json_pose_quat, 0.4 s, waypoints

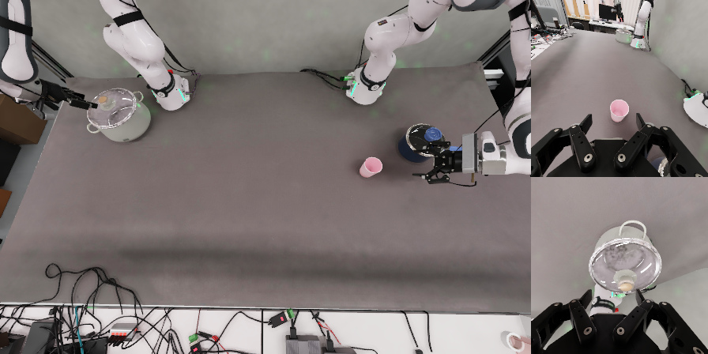R 186 -757 242, -40 28 -87, -58 -81 0, 89. L 486 557 205, -24 -75 -62, -97 18 16, 89. Camera 802 35 935, -35 -4 -94, 0 100 -4
{"right": {"position": [0.186, -0.757, 0.242], "rotation": [0.076, -0.921, 0.295, 0.243], "gripper": 0.089}, "left": {"position": [0.486, 0.557, 0.205], "rotation": [0.377, 0.600, -0.671, 0.219], "gripper": 0.089}}

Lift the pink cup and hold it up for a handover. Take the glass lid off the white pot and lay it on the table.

{"right": {"position": [0.177, -0.753, 0.238], "rotation": [0.072, -0.925, 0.292, 0.232]}, "left": {"position": [0.470, 0.535, 0.109], "rotation": [0.423, 0.455, -0.738, 0.263]}}
